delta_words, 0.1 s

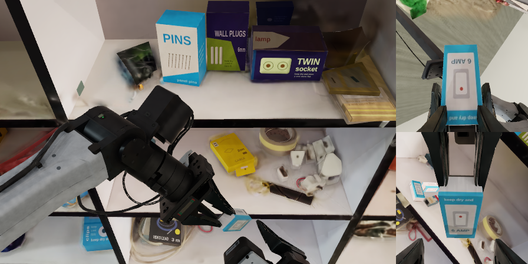R 67 507 253, -35 20 92, 67 -63 39, 58. L 24 476 282, 72 68 -17, 68 -62 39, 24. Camera 728, -2 71 70, 100 3 0

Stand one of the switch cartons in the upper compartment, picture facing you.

R left 11 up 3 away 20 tipaway 1 ccw 2 tipleft 2 close 1 L close 24
